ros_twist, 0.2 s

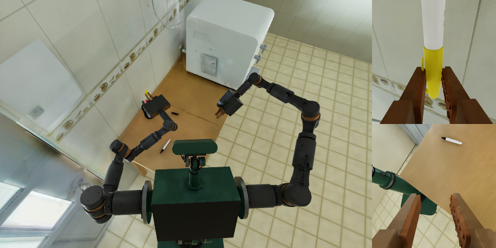R 461 -172 270, -37 62 -69, 91 11 -39, 23. L 649 245 240, 82 57 6, -57 82 -1, 12. Camera -119 46 1204, 49 -3 -87, -5 -100 1

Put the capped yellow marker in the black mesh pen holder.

right_twist: {linear: {x: 0.000, y: 0.000, z: 0.000}, angular: {x: 0.00, y: 0.00, z: 0.00}}
right_gripper: {position: 0.024}
left_twist: {linear: {x: 0.009, y: -0.024, z: -0.261}, angular: {x: -0.01, y: -0.01, z: 0.00}}
left_gripper: {position: 0.000}
